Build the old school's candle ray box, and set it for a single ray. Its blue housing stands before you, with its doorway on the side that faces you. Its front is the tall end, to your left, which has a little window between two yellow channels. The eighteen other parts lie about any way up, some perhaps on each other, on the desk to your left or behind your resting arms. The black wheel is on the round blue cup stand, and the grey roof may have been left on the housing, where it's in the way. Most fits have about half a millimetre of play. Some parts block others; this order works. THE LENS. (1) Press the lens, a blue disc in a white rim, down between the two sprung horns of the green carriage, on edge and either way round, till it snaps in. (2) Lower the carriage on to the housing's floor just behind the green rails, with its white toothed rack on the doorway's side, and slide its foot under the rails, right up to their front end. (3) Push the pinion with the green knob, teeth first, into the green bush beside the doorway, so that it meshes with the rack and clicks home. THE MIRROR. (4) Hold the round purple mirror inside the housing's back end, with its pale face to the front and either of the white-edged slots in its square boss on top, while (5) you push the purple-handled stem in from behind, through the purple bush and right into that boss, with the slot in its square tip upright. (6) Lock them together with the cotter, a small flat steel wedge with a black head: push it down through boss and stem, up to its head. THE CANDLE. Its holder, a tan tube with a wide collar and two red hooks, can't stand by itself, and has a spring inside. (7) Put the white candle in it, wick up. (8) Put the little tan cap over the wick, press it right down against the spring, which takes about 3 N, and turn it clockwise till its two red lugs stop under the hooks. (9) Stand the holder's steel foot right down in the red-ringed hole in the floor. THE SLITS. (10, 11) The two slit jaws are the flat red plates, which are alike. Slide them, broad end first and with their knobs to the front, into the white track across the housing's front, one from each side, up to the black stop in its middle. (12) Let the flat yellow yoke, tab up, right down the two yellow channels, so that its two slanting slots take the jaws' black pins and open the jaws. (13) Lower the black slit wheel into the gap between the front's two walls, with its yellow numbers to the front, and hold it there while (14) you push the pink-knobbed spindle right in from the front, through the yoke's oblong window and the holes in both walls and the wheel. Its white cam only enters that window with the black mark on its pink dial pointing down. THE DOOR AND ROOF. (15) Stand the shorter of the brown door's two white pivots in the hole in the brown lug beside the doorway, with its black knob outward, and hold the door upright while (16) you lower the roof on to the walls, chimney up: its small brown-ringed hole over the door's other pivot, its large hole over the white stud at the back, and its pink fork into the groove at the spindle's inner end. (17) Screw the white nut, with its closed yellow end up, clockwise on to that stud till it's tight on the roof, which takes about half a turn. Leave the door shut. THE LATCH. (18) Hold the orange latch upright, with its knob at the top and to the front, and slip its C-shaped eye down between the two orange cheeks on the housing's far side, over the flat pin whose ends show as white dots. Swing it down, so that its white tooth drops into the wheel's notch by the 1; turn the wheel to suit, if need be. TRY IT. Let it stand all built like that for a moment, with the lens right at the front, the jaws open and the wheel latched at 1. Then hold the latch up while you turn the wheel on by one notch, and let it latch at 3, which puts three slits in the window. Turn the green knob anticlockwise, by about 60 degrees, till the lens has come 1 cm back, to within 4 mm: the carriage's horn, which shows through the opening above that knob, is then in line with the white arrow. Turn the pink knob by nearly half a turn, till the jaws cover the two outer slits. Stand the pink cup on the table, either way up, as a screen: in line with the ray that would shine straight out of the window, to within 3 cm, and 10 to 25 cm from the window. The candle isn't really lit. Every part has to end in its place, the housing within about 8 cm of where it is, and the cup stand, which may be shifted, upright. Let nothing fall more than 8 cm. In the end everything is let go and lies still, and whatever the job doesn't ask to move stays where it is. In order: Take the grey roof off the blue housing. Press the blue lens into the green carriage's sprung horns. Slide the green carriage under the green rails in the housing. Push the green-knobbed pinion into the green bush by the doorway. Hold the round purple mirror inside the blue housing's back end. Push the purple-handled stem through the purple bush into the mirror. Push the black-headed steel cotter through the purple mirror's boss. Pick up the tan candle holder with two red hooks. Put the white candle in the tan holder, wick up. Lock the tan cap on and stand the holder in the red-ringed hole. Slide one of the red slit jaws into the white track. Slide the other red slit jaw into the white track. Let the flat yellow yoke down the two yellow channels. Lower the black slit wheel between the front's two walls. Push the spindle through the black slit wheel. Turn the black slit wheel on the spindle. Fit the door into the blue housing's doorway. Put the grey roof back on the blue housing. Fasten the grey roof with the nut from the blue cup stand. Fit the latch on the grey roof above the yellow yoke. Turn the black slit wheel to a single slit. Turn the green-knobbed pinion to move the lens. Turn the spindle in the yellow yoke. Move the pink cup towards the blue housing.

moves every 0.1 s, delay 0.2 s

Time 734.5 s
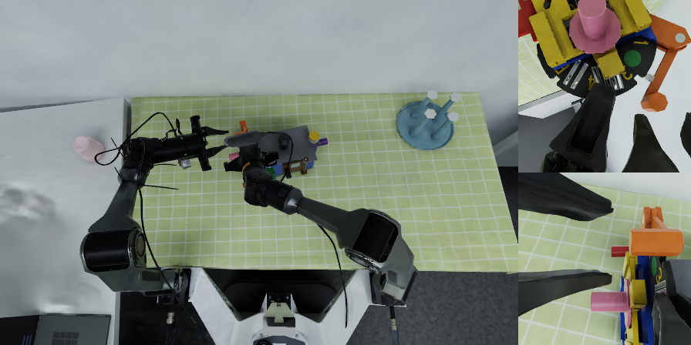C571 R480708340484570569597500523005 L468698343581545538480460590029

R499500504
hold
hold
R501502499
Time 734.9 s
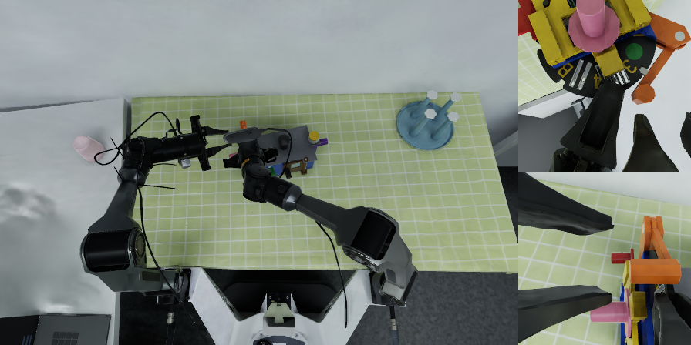C571 R480708342484570569597500523005 L468697343581545538481460590029

hold
hold
hold
hold
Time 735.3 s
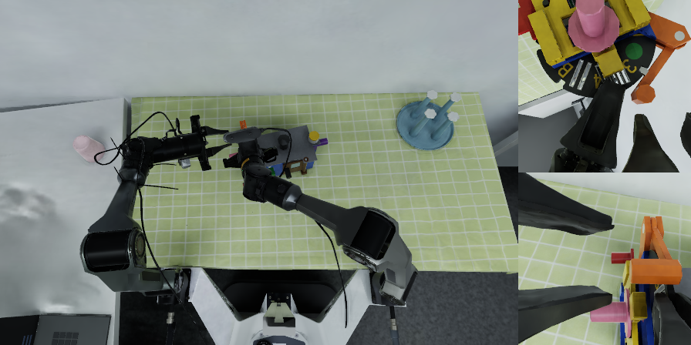C571 R480708342484570569597500523005 L468697343581545538481460590029

hold
R500501500
R500500500
R500500500500500500514
R500500500500500500507
hold
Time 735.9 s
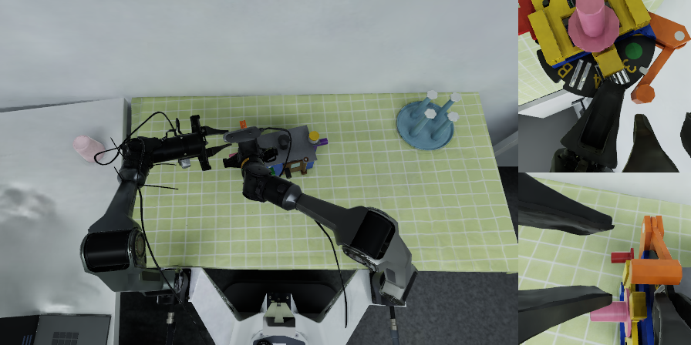C571 R480708342484571569597500523008 L468697343581545538481460590029

R497500498
R497499497
R497500497
R498500497
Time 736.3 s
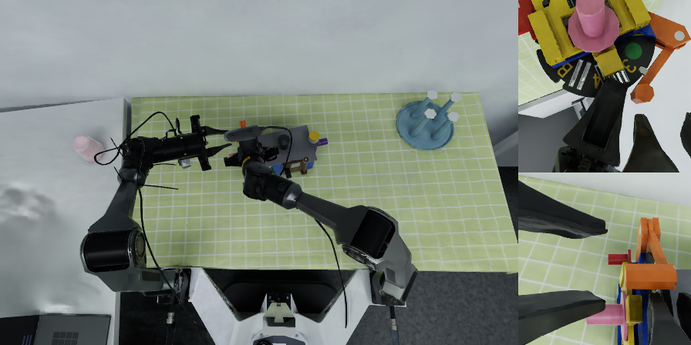C571 R480708343484571569597499523013 L468697343581545538481460590029

R499497494
R501494491
R503487484
R505481479
R505485483
R504493490
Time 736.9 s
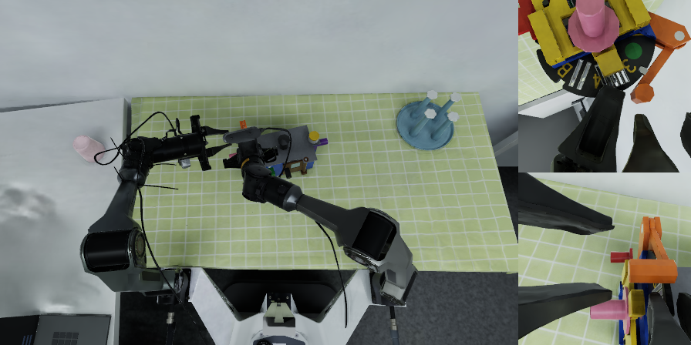C571 R480706340484570569597499523013 L468697343581545538481460590029

R504500495
R504502496
R503502496
R503501496
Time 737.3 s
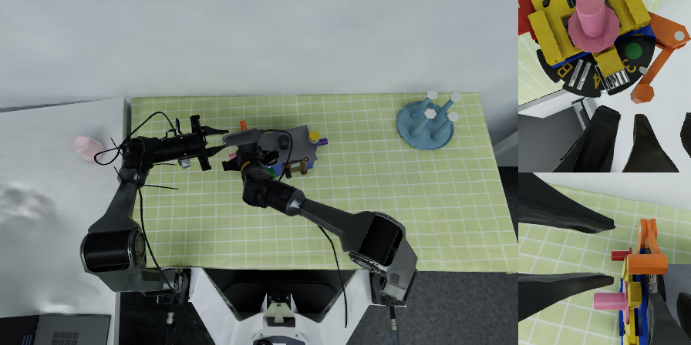C571 R480702338484570570597499523013 L468697343581545538481460590029

R502500497
R501500498
hold
hold
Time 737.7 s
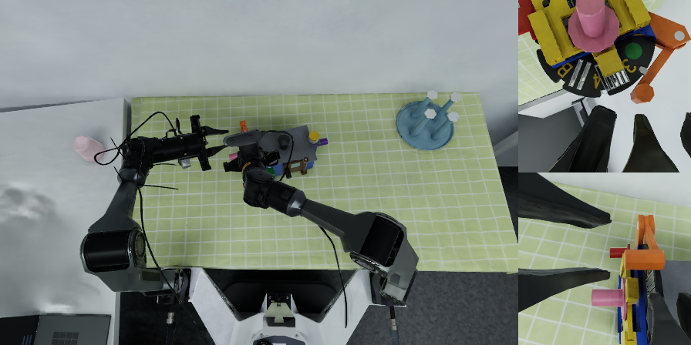C571 R481703337484571569597499523013 L468697343581545538481460590029

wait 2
R505495496499496504500
R510490492497492508500
R516485486497490515500
R522481485498489519500
R528486484499493521508
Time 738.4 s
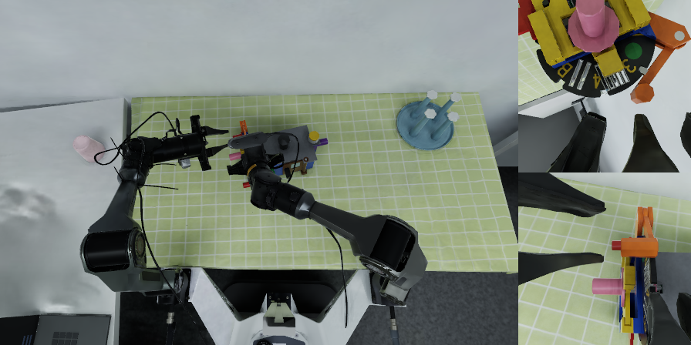C571 R484701334478571566596505527013 L468697343581545538481460590029

R531492484499497521508
R525496488499499516505
R513510488496499515506
R503523487494498514505
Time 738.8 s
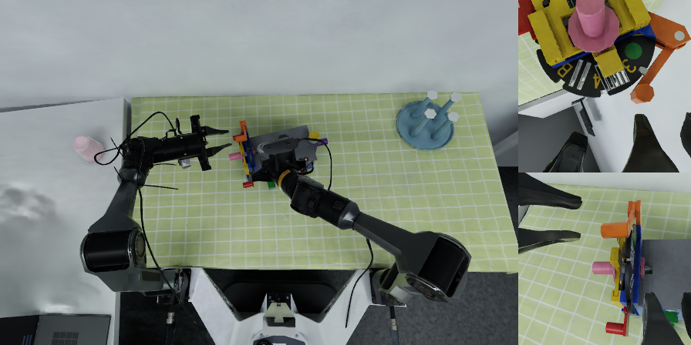C571 R494697327459566563591526532020 L468697343581545538481460590029

R499529486493497513500
R494532487492497513505
R489532489493496512505
R486533490493496512500
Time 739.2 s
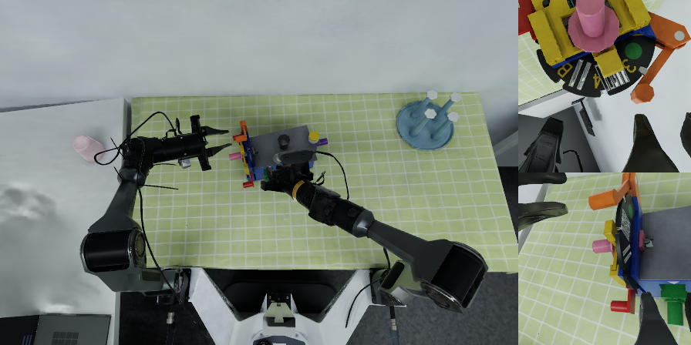C571 R497706322449565557586541531025 L468697343581545538481460590029

R487535491492496511500
R492528496496499509500
R494529499497502510500
R495529501498503509500
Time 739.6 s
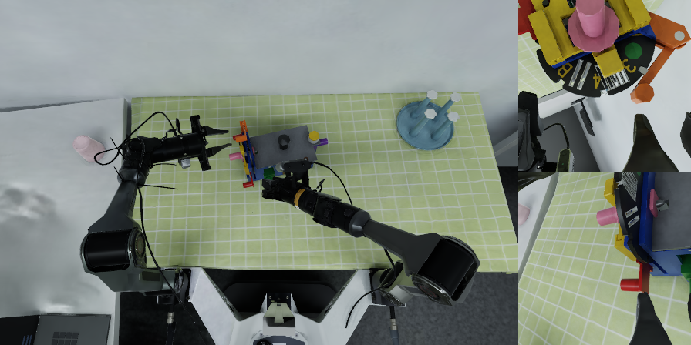C571 R494717317439563548579554530029 L468697343581545538481460590029

R500532504498505509500
R503531506500505508500
R506527508501506507500
R505519509502505506500
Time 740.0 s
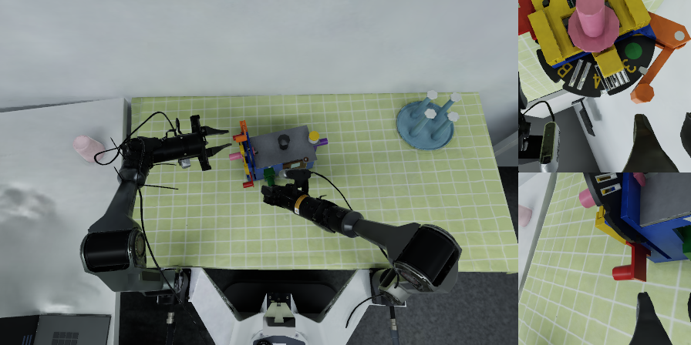C571 R493727316435559548574563524029 L468697343581545538481460590029

R506513510503505504500
R507511510504505503500
R508510510504505502500
R508509509503505501500
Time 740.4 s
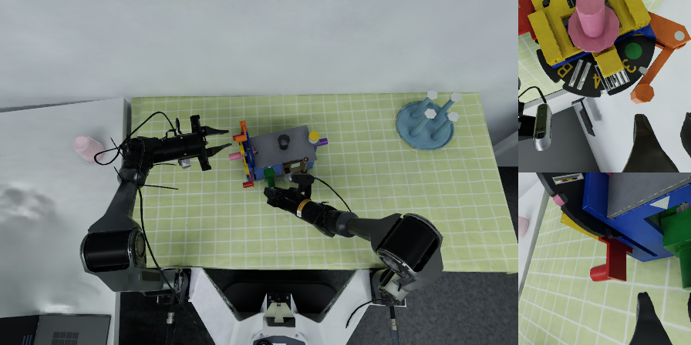C571 R495734317434555551572567520029 L468697343581545538481460590029

R508508508503504501500
R507508507503503500500
R507508507503503500500
R507508508503503500500
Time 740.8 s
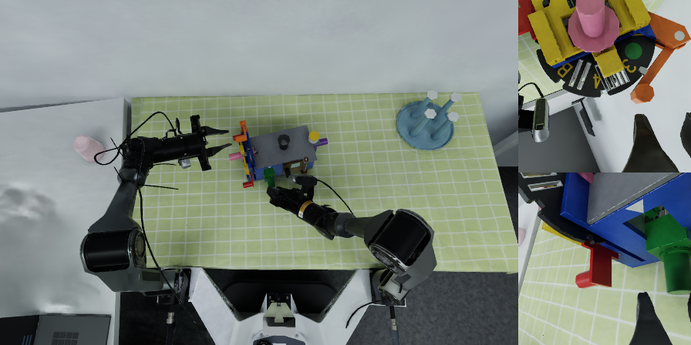C571 R497737318436554555572568518029 L468697343581545538481460590029

R506506507502503500500
R504504506
R503502505
R503501504
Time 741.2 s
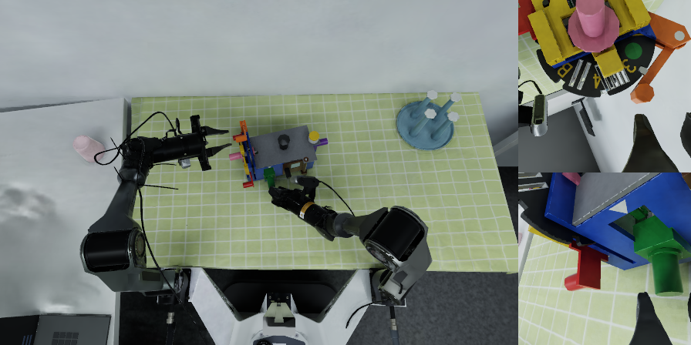C571 R498738319437553557572568516029 L468697343581545538481460590029

R502502504
R502502504
R502501504
R501500503
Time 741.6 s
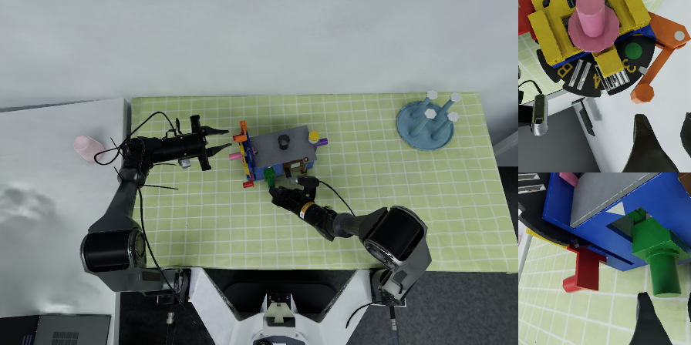C571 R498739319437553557572568516029 L468697343581545538481460590029

R501500501
hold
hold
R496504504
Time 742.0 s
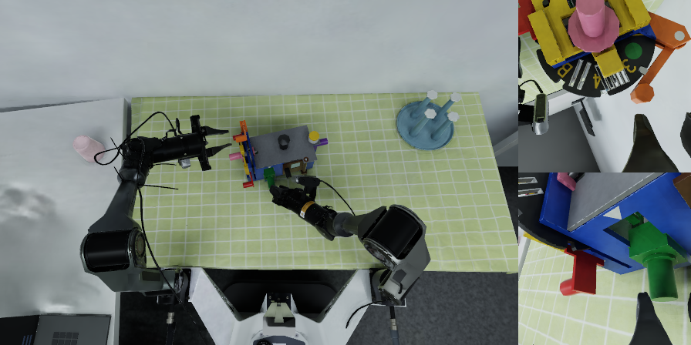C571 R499739320438552558572567517029 L468697343581545538481460590029

R493507507
R491507510
R491502510
R491500509
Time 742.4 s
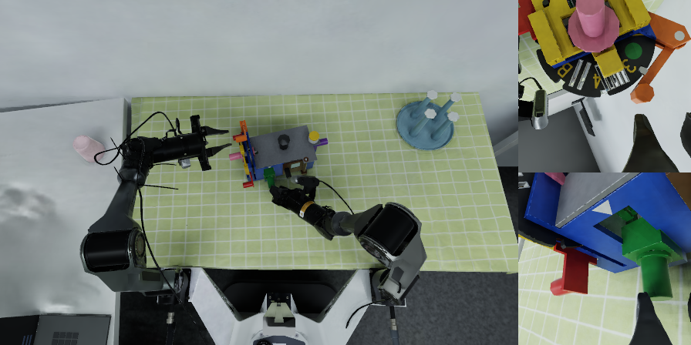C571 R498742320439554558573566516029 L468697343581545538481460590029

R490500509
R489501510
R491501509
R492502509
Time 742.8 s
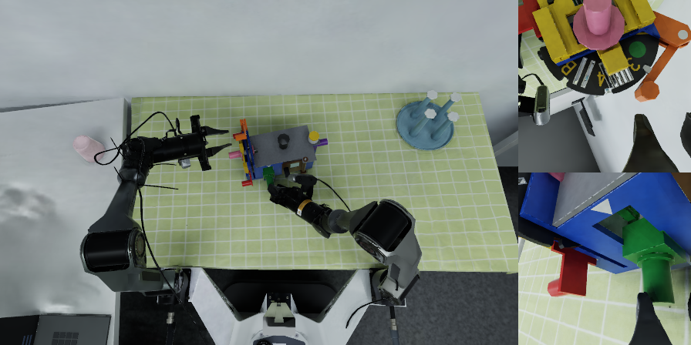C571 R497742322438553558573567517029 L468697343581545538481460590029

R492504508
R494504507
R496504505
R498504504
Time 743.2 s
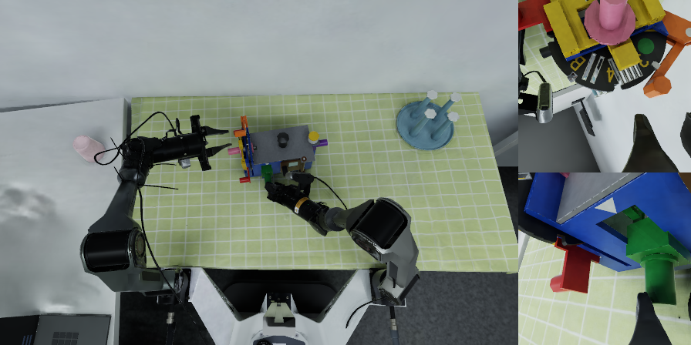C571 R495742324437552559572567517029 L468697343581545538481460590029

R498504503
R498504503
R498504503
R499504503
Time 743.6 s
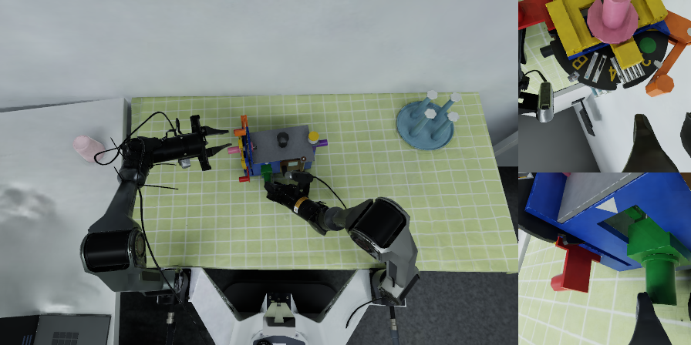C571 R494742324437551559572568518029 L468697343581545538481460590029

R500504502
R500504502
R500503502
R500504502
R500504501
R500503501
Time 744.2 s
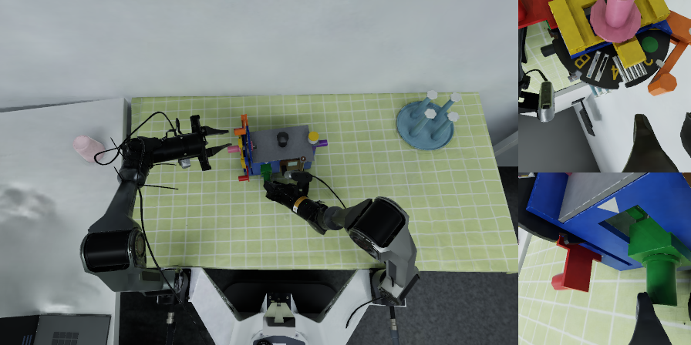C571 R494742325437551559571568518029 L468697343581545538481460590029

R500503501
R501504501
R501504501
R501503501498501499495
R501504501498500499495
R501504501498501499492
R502504500498501499492
R502505500498501499492
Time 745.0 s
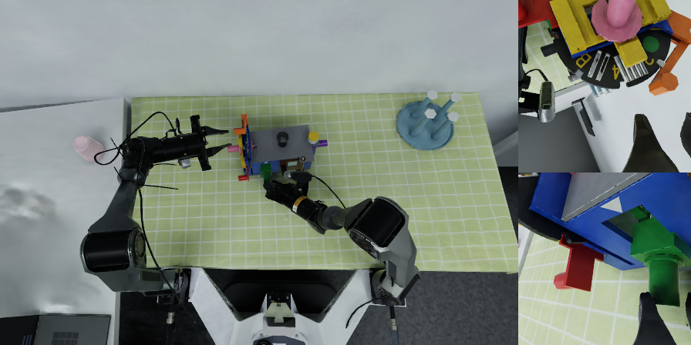C571 R493742325437550559571568519024 L468697343581545538481460590029

R503506500498501499492
R503505500498501499495
R503505500498501499495
R503505500498501499506
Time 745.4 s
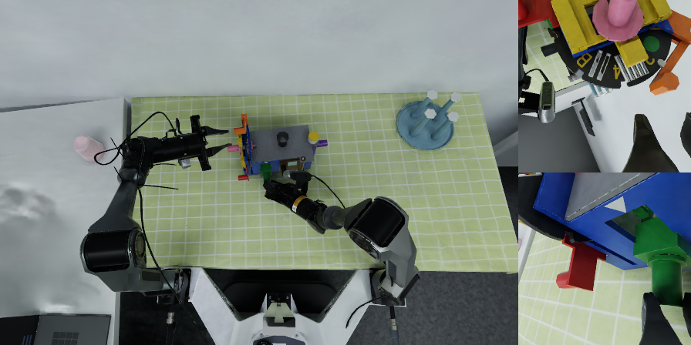C571 R493742325436550559571568519021 L468697343581545538481460590029

R503505500
R503505500
R503505500
R503505500
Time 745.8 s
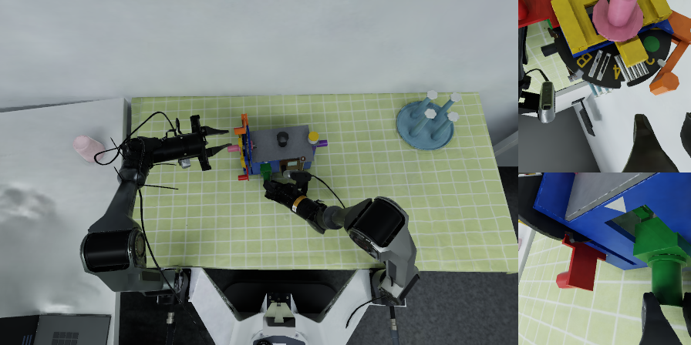C571 R493742325436550559571568519021 L468697343581545538481460590029

R503505500
R503505500
R503505500
R503505500
R503505500
R503505500
R503505500
R503505500
R503506500499501493500
R503506499500501487500
R503505499502501481500
R505506499504501477500
R505506499504500478500
R506507498503499479500
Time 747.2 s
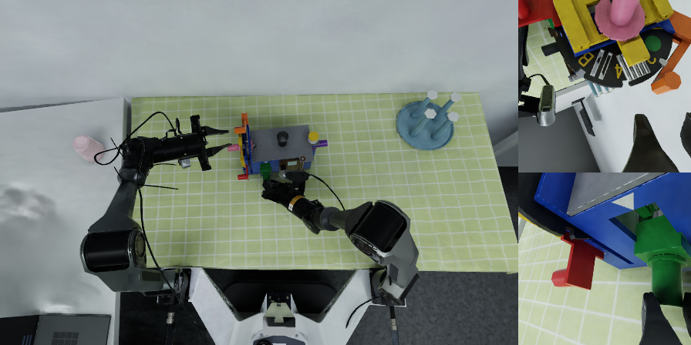C571 R492742325443556560578559519021 L468697343581545538481460590029

R507508498503499480500
R507508498503499481500
R508508499503500481500
R508507499503500481500
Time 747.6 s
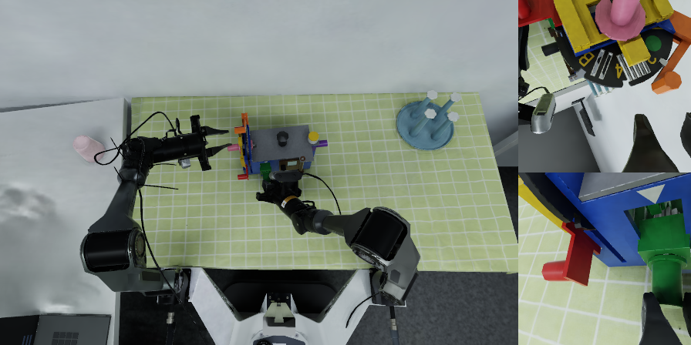C571 R492741325455563563589542521021 L468697343581545538481460590029

R508508499503500481500
R509508499503500481500
R509508499502500486514
R509508500502500490509
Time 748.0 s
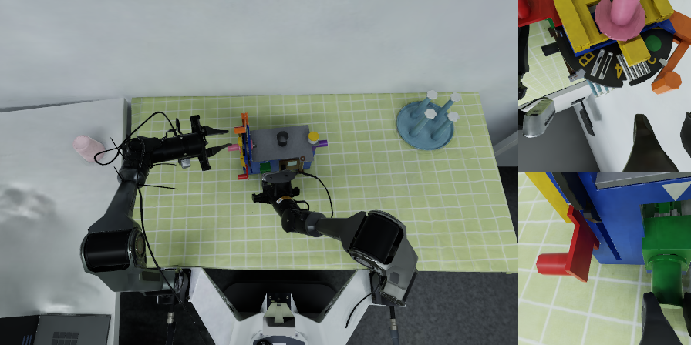C571 R492741325467568565594526522021 L468697343581545538481460590029

R508507499501500494500
R506502500502500497500
R506501500502501497500
R506501500
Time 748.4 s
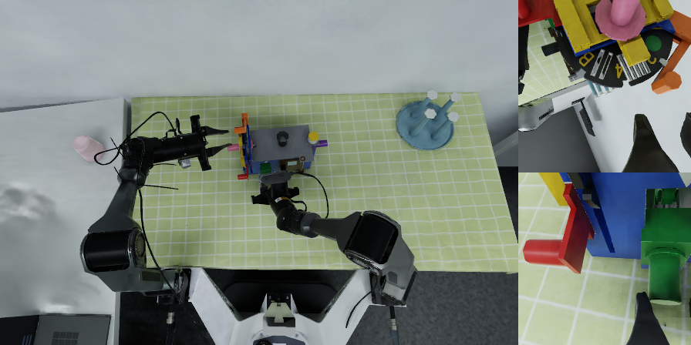C571 R493743325472571565596517523031 L468697343581545538481460590029

R506501501500501503500
R505501501498501509500
R505501500497501513500
R505501500496501514500
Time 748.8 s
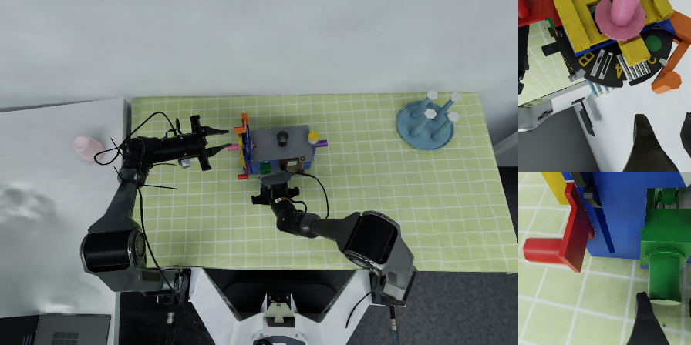C571 R493743325471570566596517523031 L468697343581545538481460590029

R505500500495501515500
R505499501495501515500
R505499501495502515500
R505498500495502515500
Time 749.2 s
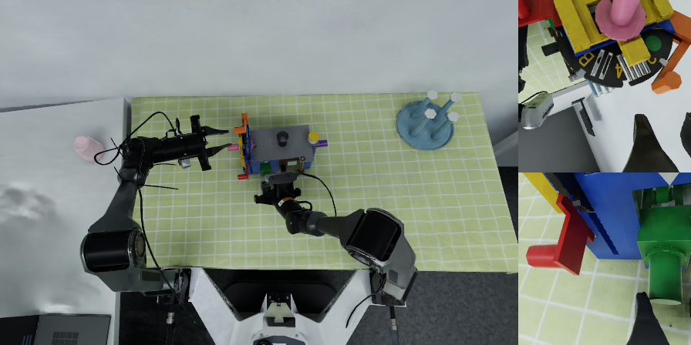C571 R493744325461566564592532523031 L468697343581545538481460590029

R505498500495502517500
R505498500494501519500
R504498501494501521500
R503497501493501523500
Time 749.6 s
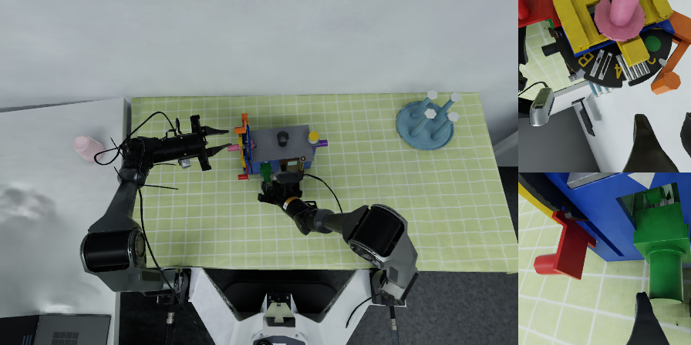C571 R493744325450561561585548522031 L468697343581545538481460590029

R503498501495502516495
R504498501496502509495
R504499501498502503492
R505500502498502501492
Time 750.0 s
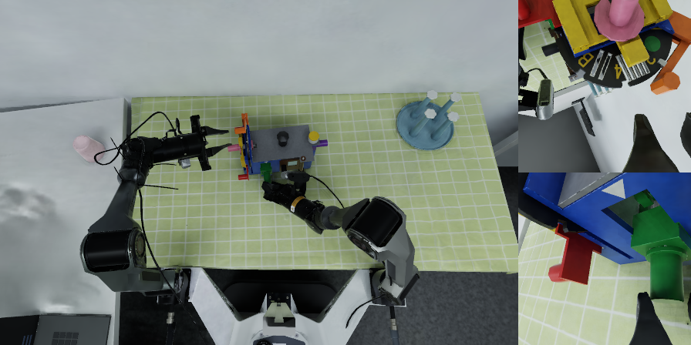C571 R492743324438552558573566519028 L468697343581545538481460590029

R506500502499502500492
R506501502498502500492
R506501502498502500495
R506501502499502500495
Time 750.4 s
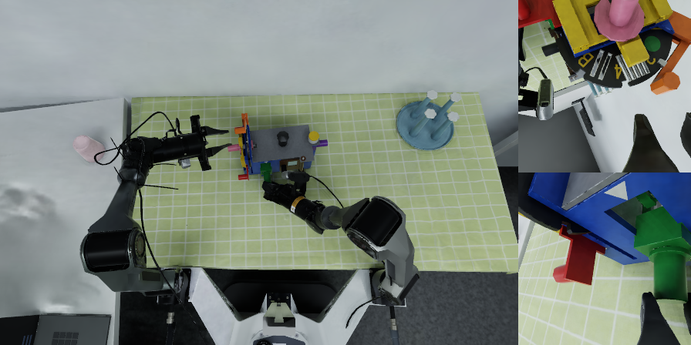C571 R492743324436551558572567519022 L468697343581545538481460590029

R505501501501502492506
R504501502503502485500
R504502501504501480500
R502502501503501479500
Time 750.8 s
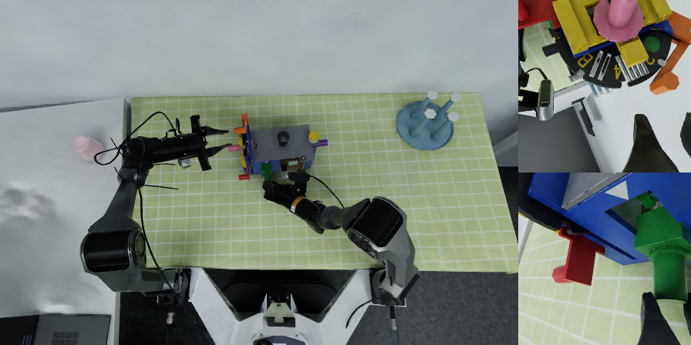C571 R493743324438553558574564519022 L468697343581545538481460590029

R502502501503501481500
R502501500503501483500
R502501501503501485500
R502501501502501486500
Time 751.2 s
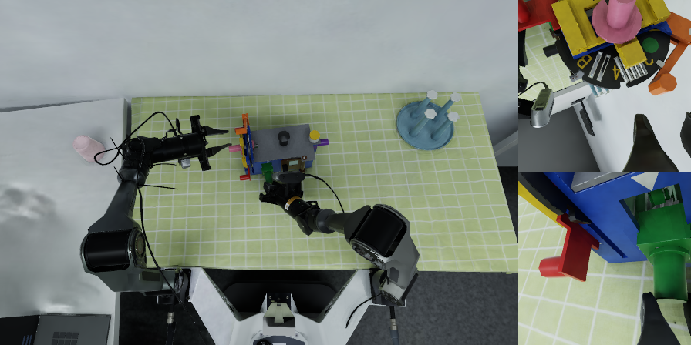C571 R493743324452563561586545522022 L468697343581545538481460590029

R501501501503501486500
R501501501503501486500
R501500501504501485500
R501500501504501485500
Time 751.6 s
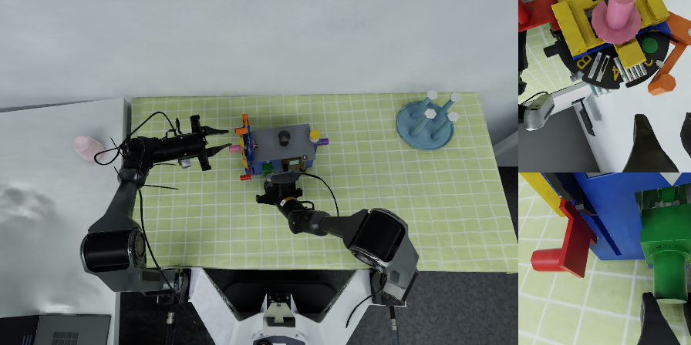C571 R494743324462568563593530523022 L468697343581545538481460590029

R500500501504501489500
R500500502503501494500
R500500502503501497500
R500500502503501498500
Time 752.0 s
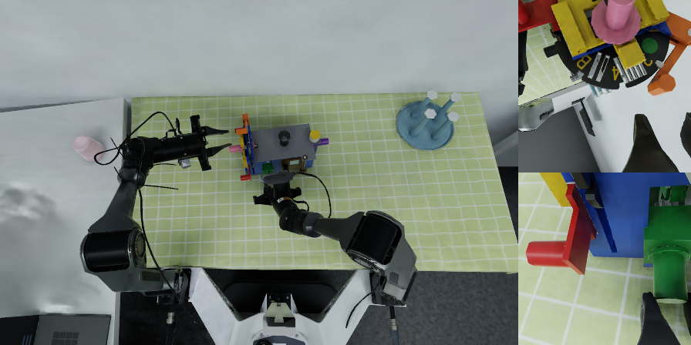C571 R494743324472571564596517523022 L468697343581545538481460590029

R500500502503501498500
R500500502503501498500
hold
hold
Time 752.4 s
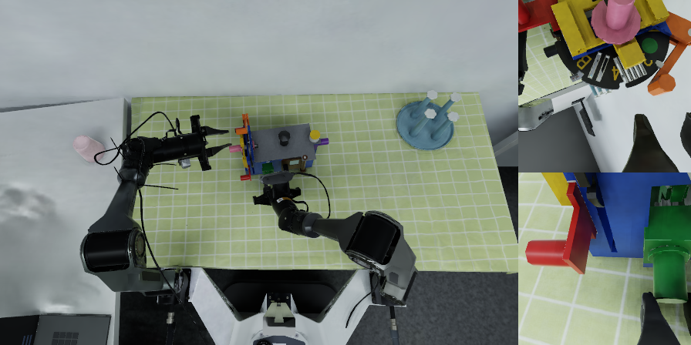C571 R494743324473571565596516523022 L468697343581545538481460590029

hold
hold
hold
R500500501
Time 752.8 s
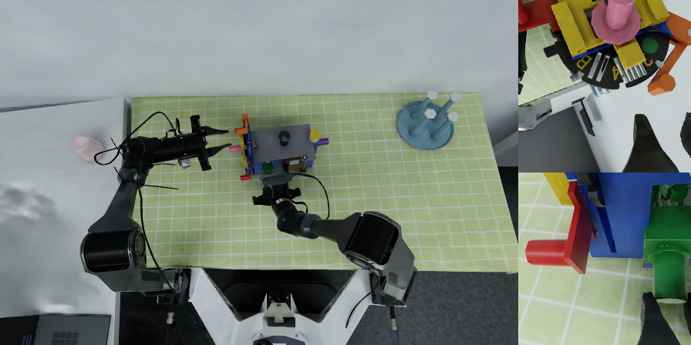C571 R494744324473571566596515523022 L468697343581545538481460590029

R500500500500500500500
R500500500500500500514
R500500500500500500510
hold
R496498497
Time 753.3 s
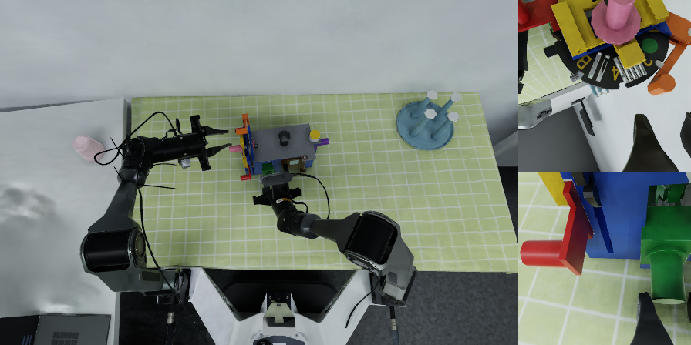C571 R495744325475570566597514521030 L468697343581545538481460590029

R496498497
R496498497
R498495495
R500492492
R503486485
R505481479
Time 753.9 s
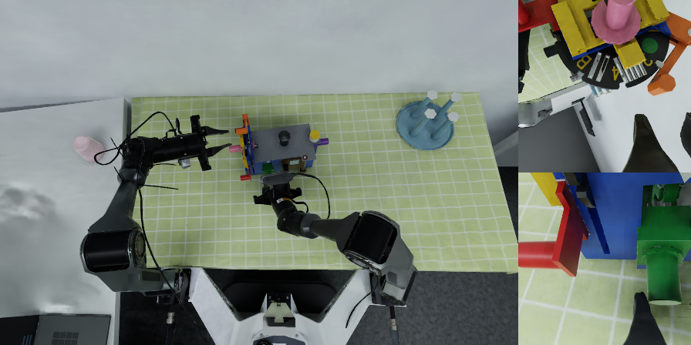C571 R495744325475570567597514521033 L468697343581545538481460590029

R518482487503501499500
R527484497508503499500
R524486501509503499500
R521480506512505503500
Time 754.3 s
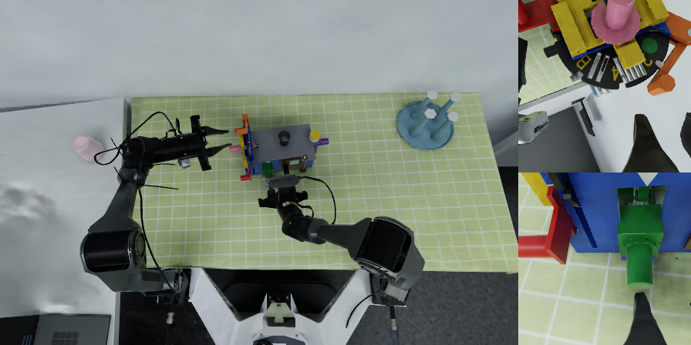C571 R501740322479570568598512518033 L468697343581545538481460590029

R521472510514506505500
R519464514516506508500
R517458516517506509500
R507469511512503508500
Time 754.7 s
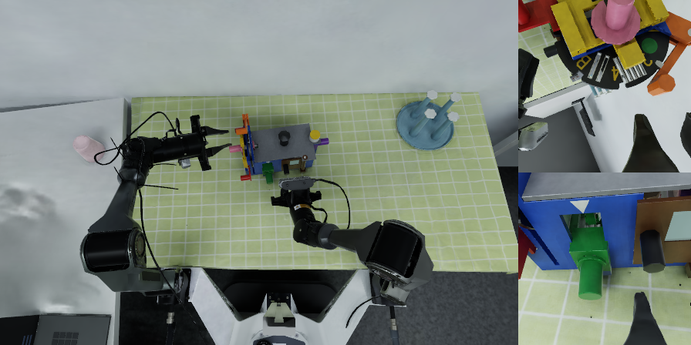C571 R511735324485561578599509512033 L468697343581545538481460590029

R500481505507500505500
R495491500503498503500
R494493499501498502500
R494494498501498502500
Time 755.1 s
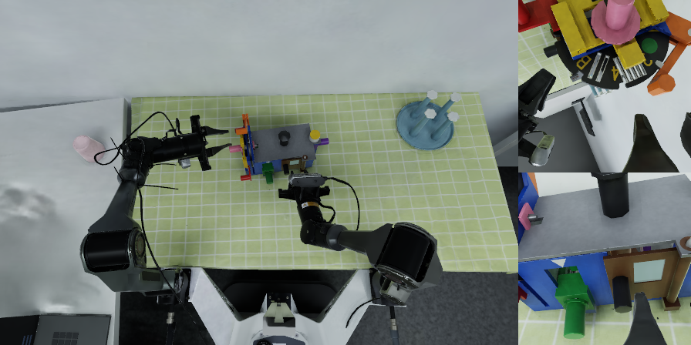C571 R516727328487550585599513508033 L468697343581545538481460590029

R494494498501498502500
R494495498
R495497499
R496498499
